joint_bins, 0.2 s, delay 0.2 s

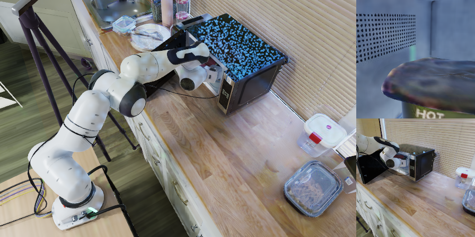R joints 20 51 -1 -68 130 164 -90, 874 283 95, 82 49 -31, 51 -86 0, 82. Camera 178 -485 983, 30 49 -82, 85 -53 0

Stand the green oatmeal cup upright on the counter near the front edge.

124 108 130 96 129 113 119 228
